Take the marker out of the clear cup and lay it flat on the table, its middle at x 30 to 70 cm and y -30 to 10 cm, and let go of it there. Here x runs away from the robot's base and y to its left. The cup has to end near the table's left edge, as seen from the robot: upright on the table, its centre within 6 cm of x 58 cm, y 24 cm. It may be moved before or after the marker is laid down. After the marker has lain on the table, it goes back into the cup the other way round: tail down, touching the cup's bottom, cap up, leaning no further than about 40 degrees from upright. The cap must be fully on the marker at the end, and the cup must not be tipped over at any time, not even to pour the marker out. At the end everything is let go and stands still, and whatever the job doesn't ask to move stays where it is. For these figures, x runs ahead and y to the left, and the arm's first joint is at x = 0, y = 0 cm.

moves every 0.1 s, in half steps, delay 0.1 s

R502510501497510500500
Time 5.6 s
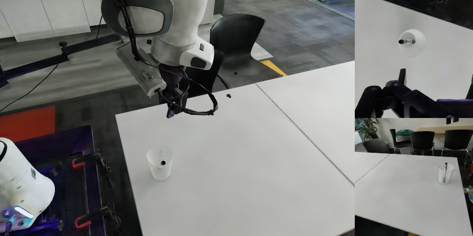C546 R491608358481598511444481580088e395502318

R504522505496520499500
R506538509491534498491
R509552512488544496491
R508562513485550496487
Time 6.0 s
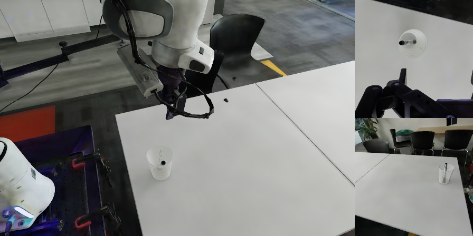C546 R491611359482598510452482586082e396502319

R509564512484554495495
R511564508482554497490
R512564504482556497495
R513562502484556495489
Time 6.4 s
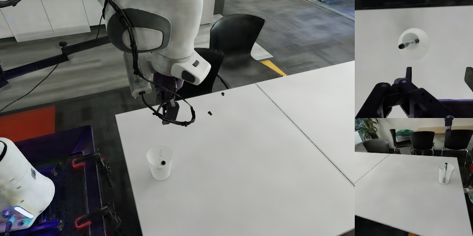C546 R492620362485599508476489597071e400502322

R513564502482556494494
R513562502482554494489
R512562504481554496494
R514562505482554497490
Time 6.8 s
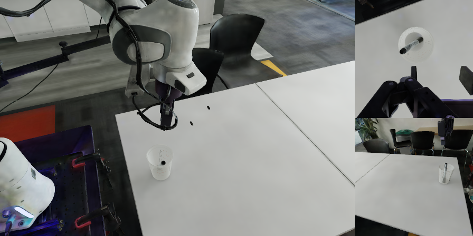C546 R493629364488599504504497600058e405502325

R514562505484556495495
R516564505484556495490
R516564505484556495494
R515562506484556495490
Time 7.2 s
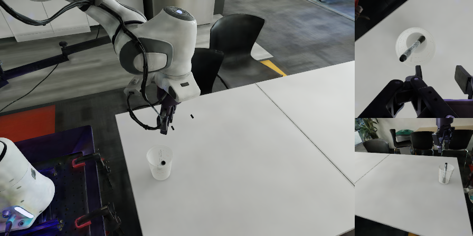C546 R494638366489599499531505595047e411504328

R517558508484552495495
R517542508488538496495
R517536508490532497494
R516530509490530497494
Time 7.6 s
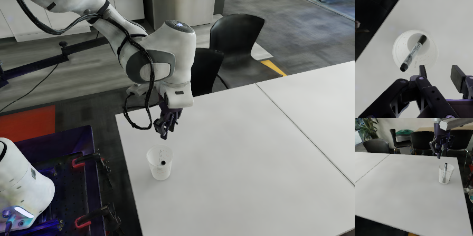C546 R495646366489599494553510584039e417506332

R516528509491528496495
R514526511492524497500
R511520508494518498500
R511518508494516498500
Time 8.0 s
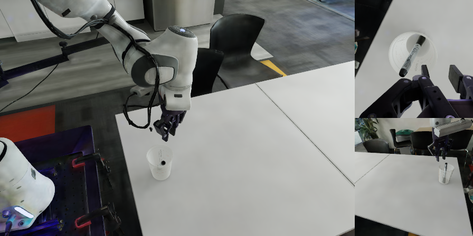C546 R496649367489599493563513577034e421507334

R512518507492516497500
R512520507492518497500
R511518506495514496500
R509512504495510496500
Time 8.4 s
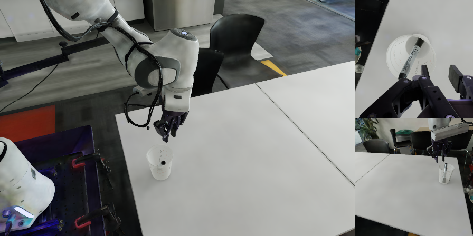C546 R496652368488599491570515570034e423509335

R509506502497506498500
R509502502
R510500500
R508500499
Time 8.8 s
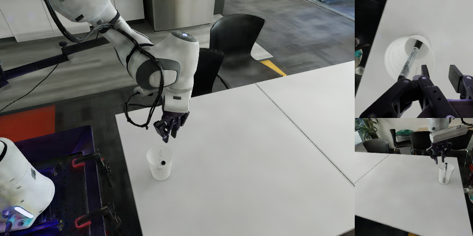C546 R496653368488599491571515568034e425509336

R507502500
R504502501
hold
hold
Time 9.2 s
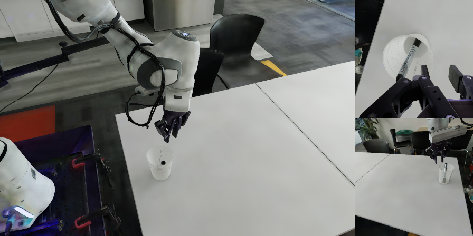C546 R497653368489599490572515568034e425509336

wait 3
R498516496
R496534495
R494558491
R491576488
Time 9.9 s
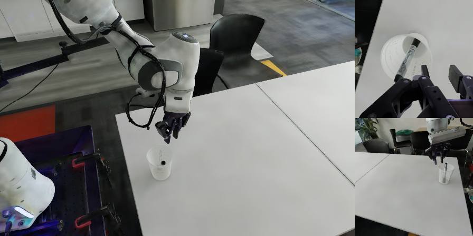C546 R498654368489599490572515568034e426510337

R488578486
R487572488
R489548492
R492526494
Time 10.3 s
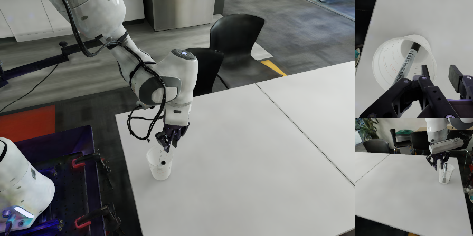C546 R497665367489599490572515568034e432514340

R494508498
R497500498
R496496499
R496496499
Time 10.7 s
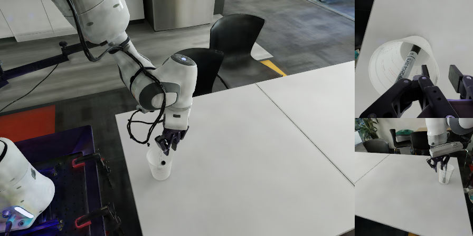C546 R496669366489599490572515568034e435516341

R496496499
R496496499
R496496499501500498467
R496496499501500498467
R494496498500500500470
R492496497500500500480
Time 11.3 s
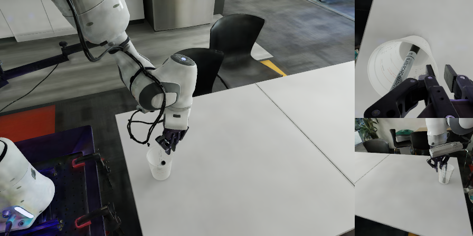C546 R497669366489599490572515568016e435515341

R495496496500500500490
R497496498500500500495
R498496499500500500495
R500496500500500500495
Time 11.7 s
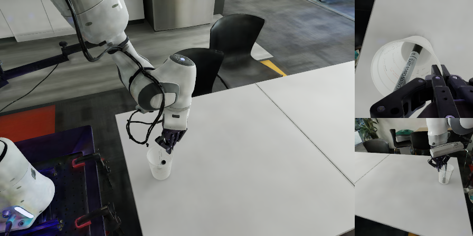C546 R496669366489599490572515568005e434515341

hold
hold
hold
hold
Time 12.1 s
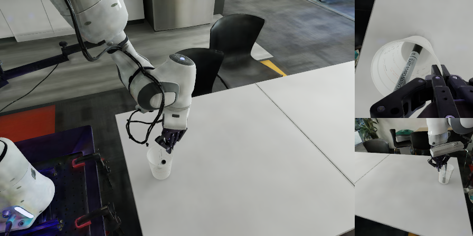C546 R496668366489599490572515568005e433515340

R500476503
R501452506
R503442532500492500496
R504440558499486502495
R504452568499484502495
R508472583498482503496
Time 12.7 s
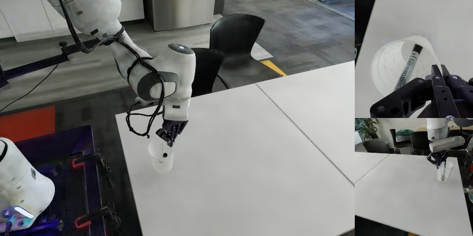C546 R497661370492599490570513570005e430513340

R514490588496480505496
R518504590496480505495
R523512597498478506496
R526520599498478506496
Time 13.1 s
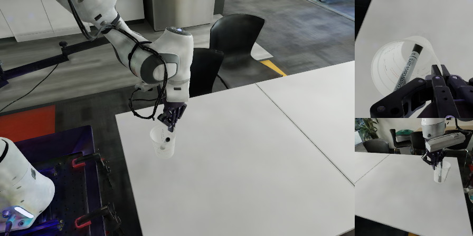C546 R497657381493599490564512576005e428512342

R526522599498478506496
R528524600497476508496
R528524600497474508496
R528522600497474508496
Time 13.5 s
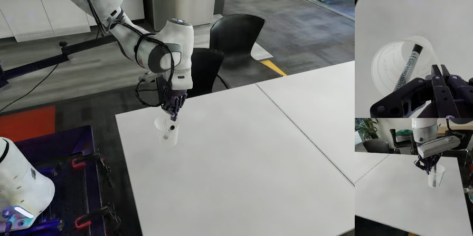C546 R500657397495599489555512583005e432516348

R528522603498474506496
R528522603498474506496
R527524602497474508496
R527524602497474508496
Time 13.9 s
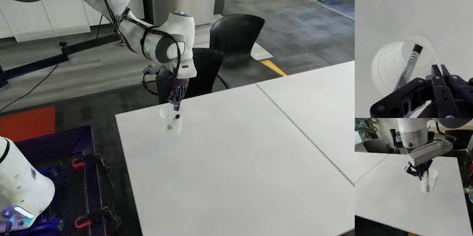C546 R502658411496599488546512588005e435521354

R528524603497472508496
R527526602498472506496
R525532593498476506496
R522538581497480508496
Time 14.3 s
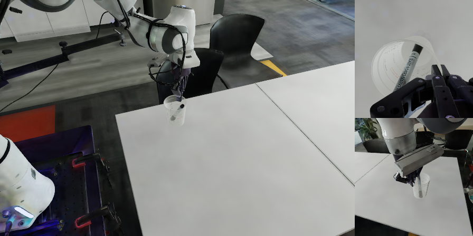C546 R505658425498599487535512593005e438527360

R520542567497482508496
R518542556497484508496
R515536544497488508496
R512536531498490506496
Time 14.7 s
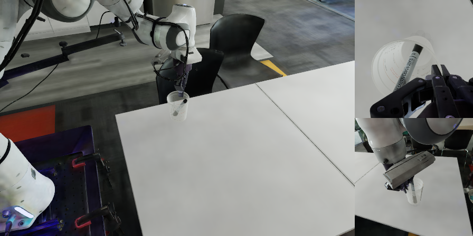C546 R507661434499599487529513595005e440533366

R508536523498492506496
R505538516498494506496
R504538515498494506496
R504538515498494506496
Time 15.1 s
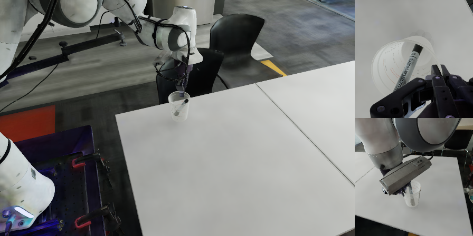C546 R508663437499599486528513595005e442536368

R504538515498494506496
R505534514498494506496
R504528511500496507496
R503524510500496507496
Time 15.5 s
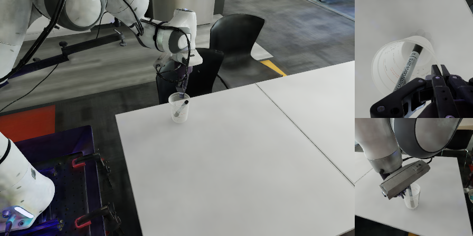C546 R508666438499599486527514595005e442539369

R502520507498496506496
R502518507498496506496
R501518506498496506496
R501518506501496506496
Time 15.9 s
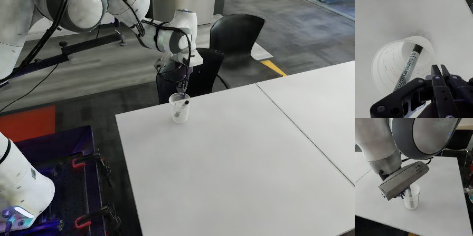C546 R508667438498599486527514595005e443540369

R498514506501498506526
R496508505502498504526
R498500503500500503524
R496498502502500501514
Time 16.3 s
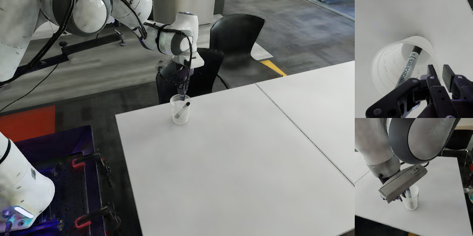C546 R509669439497599485524515596021e444542370

R497496500
R496498499
R497498498
R498498496
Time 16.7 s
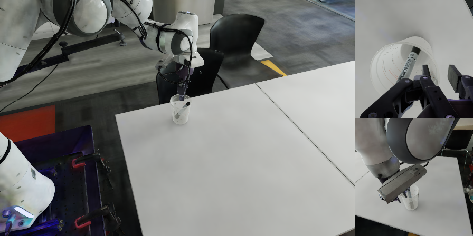C546 R509669439497599485524515596031e444542370

R498498496
R498498496
R497498498
R497498498
R497498498
R497498498
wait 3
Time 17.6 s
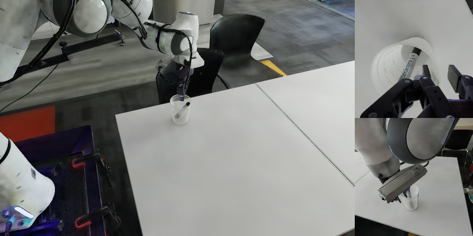C546 R508669439497599485524515596031e444542370

hold
hold
hold
hold
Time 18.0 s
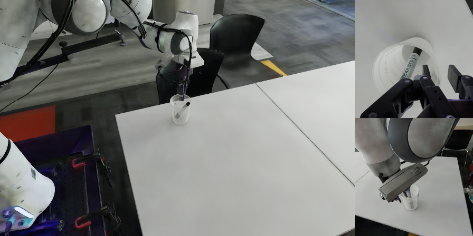C546 R508668439497599485524515596031e444542370

hold
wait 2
R502478504
R502456507
R501432506499506494500
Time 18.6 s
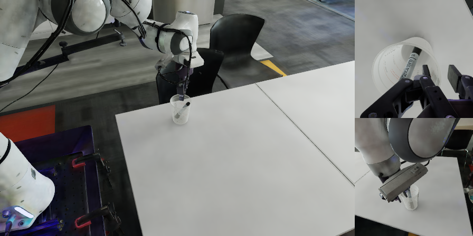C546 R508668439497599486524514596031e443541370

R497418500497510488500
R488434486492518477500
R480456473488522469500
R479478465485524459500
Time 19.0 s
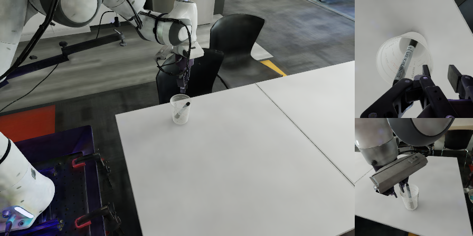C546 R510659441501599488528511595031e441537368

R480492463486526455500
R484498461489526454500
R489496464491524456500
R494492471493520465500
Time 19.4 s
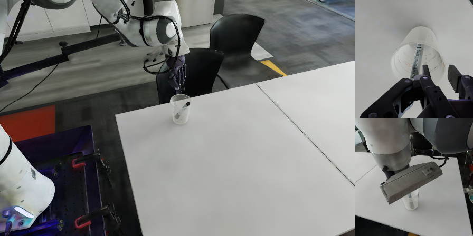C546 R506658436519596481543510590031e432530370

R498488476494518468500
R503486480494516468500
R504486481494516468500
R502488484494514468500
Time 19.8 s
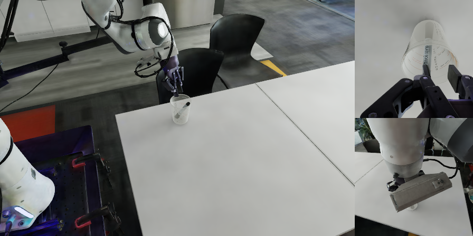C546 R504658432529592476552506585031e427528371

R502488487495514469500
R505488494498508476500
R507488498498504483500
R512486501500502487500
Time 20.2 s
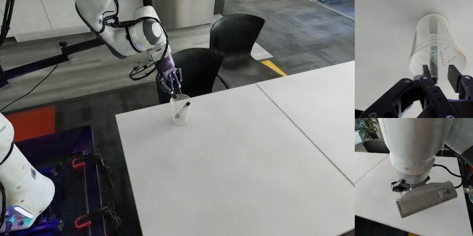C546 R503658430536589472557503582031e424528373

R513484502498500489500
R515484504498500489500
R512486504500500490500
R508490506499500492500
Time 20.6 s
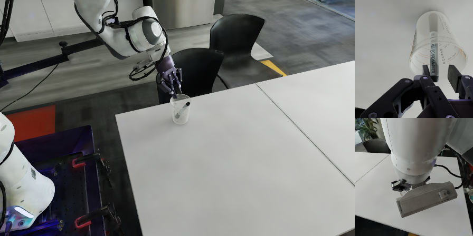C546 R503657430538588471558501581031e423527373

R505494504
R503498502
hold
hold
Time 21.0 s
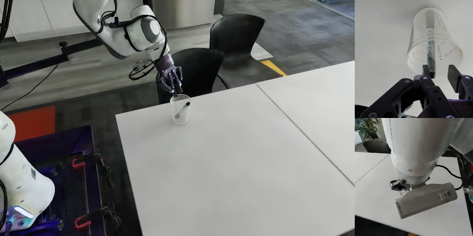C546 R504656430541587471558500581031e422527373

hold
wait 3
R509518494
R518536489
R529558481499502502500
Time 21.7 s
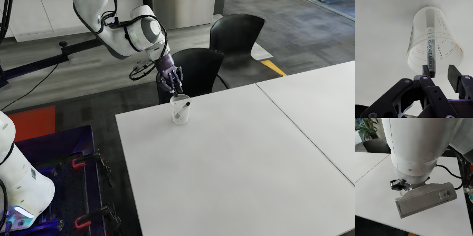C546 R504656430541586471558500581031e422528374

R537576480
R540578483
R541574488503502500500
R534552498
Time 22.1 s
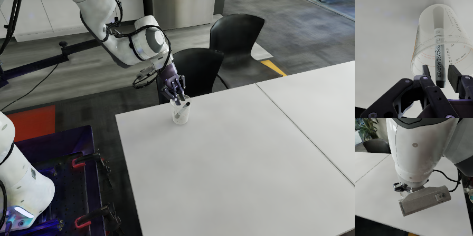C546 R508665425540586469559501581031e424531376

R527534507
R520520513
R515512514
R513510512
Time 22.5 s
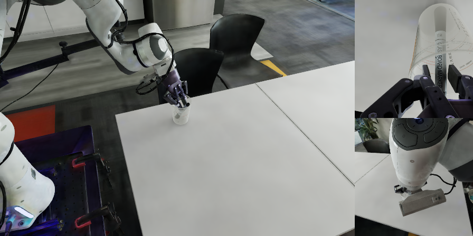C546 R510669424540586469560501580031e426534378

R512510511
R513510510
R513510510
R511510508503500500470
R508508506502500501470
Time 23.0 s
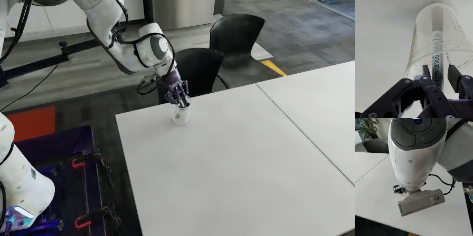C546 R511670425541586470560500580029e427535378

R504506505502500501473
R499502504502500501483
R496502502500500503485
R494502501500500503485
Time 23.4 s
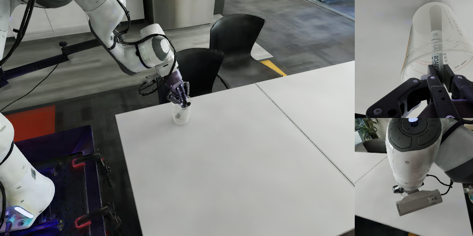C546 R512670425541586470560500580015e428536378

R494502501499500502485
R494502501
R494502498
R494502498
R494502498
R499474494
R504446491500500503490
R516406482506500509490
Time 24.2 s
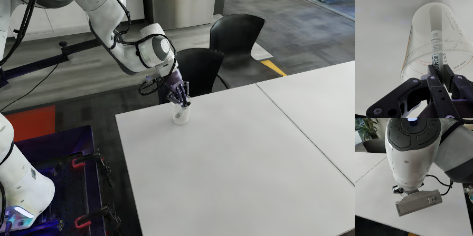C546 R512670426541587471560499580015e428535377

R525368473511500518490
R533344459520502530490
R534334451526500539490
R523360435529500544490
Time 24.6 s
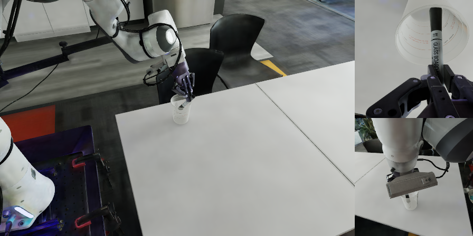C546 R518656425533591476560499580015e430529370

R509390424531498545490
R486446412531498543490
R469488407529498541490
R460510416522498534490
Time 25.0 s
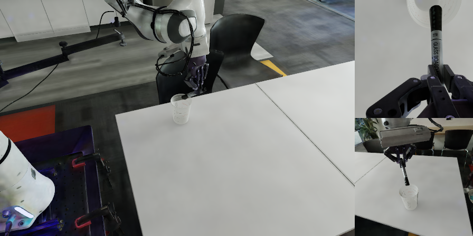C546 R523642415513599491560499580015e433521356

R458524422522498531490
R459528425523498532490
R462526430523500529490
R466532428524500528490
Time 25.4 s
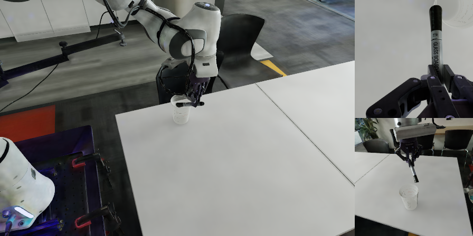C546 R519647403496600502560501580015e436519349

R468542432523500529490
R468552436523500529490
R475540457516500522490
R479548462517500520490
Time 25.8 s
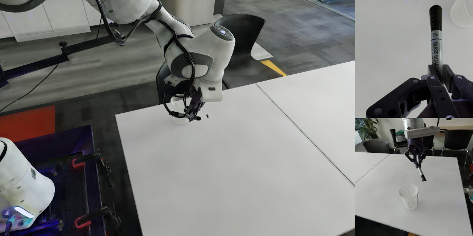C546 R516655393482598513560501580015e440521344

R477554463519500521490
R475564459521500525490
R485552464516502522490
R489556462516502522490
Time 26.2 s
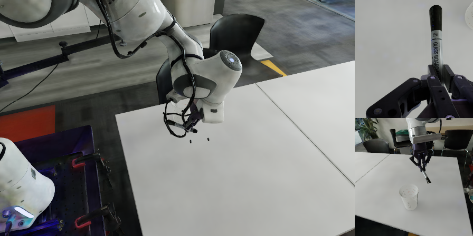C546 R513662388473594519559501581015e445524341

R492558464519502521490
R490564463521502525490
R495550469517502520490
R499550472515502516490
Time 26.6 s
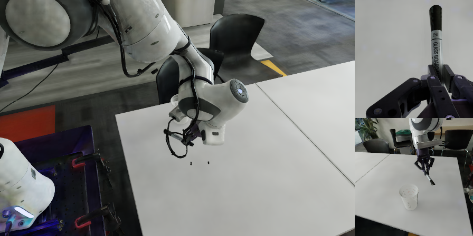C546 R510674380462589527559501581015e453531338

R500546480513502512490
R498540483513502512490
R498534486512502511490
R501526488508502509490
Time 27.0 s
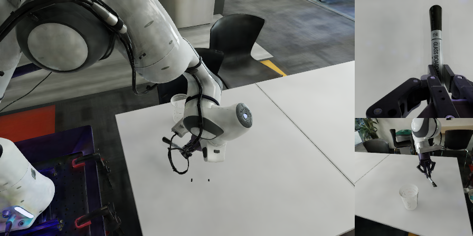C546 R508682376456584531559501581015e459537335

R502520491507502508490
R504514495505502504490
R502512497
R502510497
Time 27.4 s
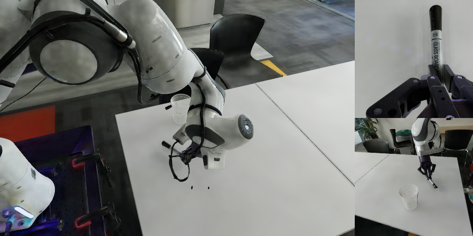C546 R508686375454583533559501581015e462541334

R502512494
R503514492
R505510494
R508506493
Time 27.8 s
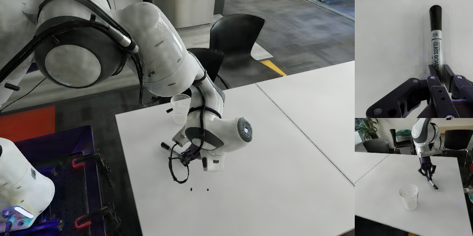C546 R507688374453582533559501581015e463543334

R509502494
R509500494
R509498494
R505500494
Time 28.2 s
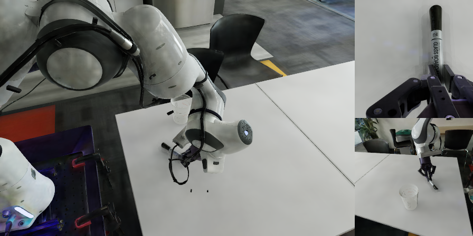C546 R508689374454582534559500580015e463543334

R502500494
R500500497499500502523
R498500499499500502523
R497500500499500502523
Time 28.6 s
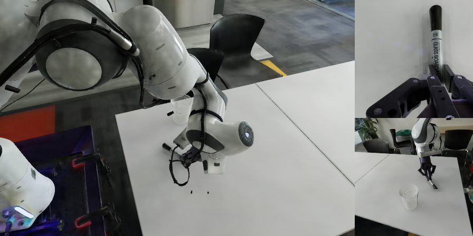C546 R508689373454582535560500580020e463543333

R497500500499500502514
R497500500499498502505
hold
hold
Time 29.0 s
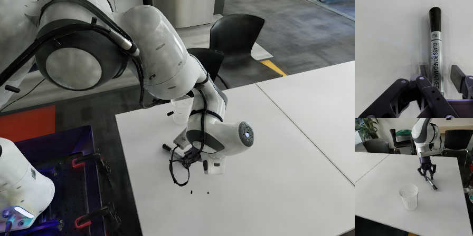C546 R508689373454582535560500580039e463543334

hold
hold
hold
hold
